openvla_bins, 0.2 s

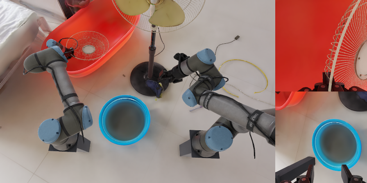R 146 -63 1016, -54 30 79, 84 29 46, 48. L -619 -343 1690, 23 11 97, 50 -87 -2, 3. Camera 1544, 1 -41 -91

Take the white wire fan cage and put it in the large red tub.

128 128 128 128 128 128 139 128 131 132 128 128 128 0
